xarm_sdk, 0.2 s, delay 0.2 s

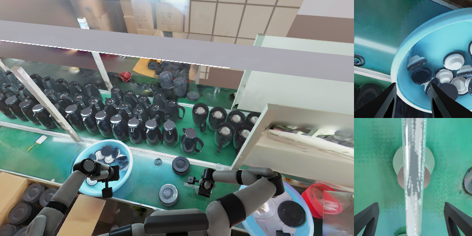R 232 -180 67, -1 -1 -100, 94 -35 -1, 69. L 272 318 273, 18 1 -98, -8 100 0, 35. Camera -65 -4 1173, 62 -3 -79, -6 -100 -1
right.set_servo_cartesian([231.7, -179.7, 67.3, -179.7, 0.4, 69.8])
right.set_gripper_position(649)
left.set_servo_cartesian([271.7, 317.6, 273.2, -179.9, 10.2, -175.3])
left.set_gripper_position(330)

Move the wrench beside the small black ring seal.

right.set_servo_cartesian([233.7, -180.1, 56.4, -179.9, 0.5, 70.1])
right.set_gripper_position(660)
left.set_servo_cartesian([271.7, 317.5, 273.4, -179.9, 10.2, -175.3])
left.set_gripper_position(343)
